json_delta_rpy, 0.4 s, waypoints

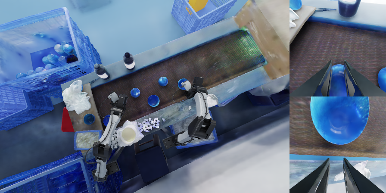R 315 -568 77, 7 -19 -98, 23 -95 20, 33. L 513 25 64, 65 21 -73, 26 -96 -4, 30. Camera 293 -151 1026, 14 -6 -99, -38 -92 0

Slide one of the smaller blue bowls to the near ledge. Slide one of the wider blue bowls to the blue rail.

{"right": {"position": {"x": 19.0, "y": -9.8, "z": -22.2}, "rotation": {"roll": -0.4, "pitch": -1.6, "yaw": 1.4}, "grip": 0.33}, "left": {"position": {"x": 12.3, "y": -8.0, "z": -17.3}, "rotation": {"roll": -2.6, "pitch": 2.9, "yaw": -2.6}, "grip": 0.29}}
